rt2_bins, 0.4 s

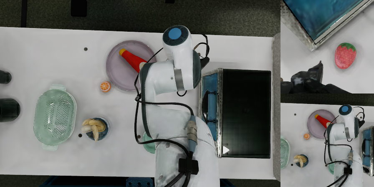R 614 -211 111, -20 -35 -91, -75 65 -9, 83. Camera 504 28 935, 4 -2 -100, 2 -100 3

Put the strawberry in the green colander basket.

0 122 121 109 128 129 128 15
